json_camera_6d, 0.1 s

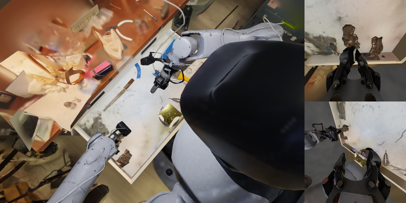R 18 -59 913, -48 64 61, 48 -39 79, 67. L -190 222 987, 1 17 99, 71 69 -13, 0. Camera 1073, 0 -18 -98
{"right": {"position": [0.018, -0.059, 0.913], "rotation": [-0.738, -0.664, 0.121, 0.479, -0.390, 0.787], "gripper": 0.067}, "left": {"position": [-0.190, 0.222, 0.987], "rotation": [0.700, -0.705, 0.116, 0.714, 0.688, -0.128], "gripper": 0.000}}

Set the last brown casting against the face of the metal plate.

{"right": {"position": [0.018, -0.059, 0.914], "rotation": [-0.738, -0.664, 0.120, 0.479, -0.390, 0.786], "gripper": 0.068}, "left": {"position": [-0.189, 0.219, 0.988], "rotation": [0.712, -0.691, 0.122, 0.702, 0.700, -0.130], "gripper": 0.025}}
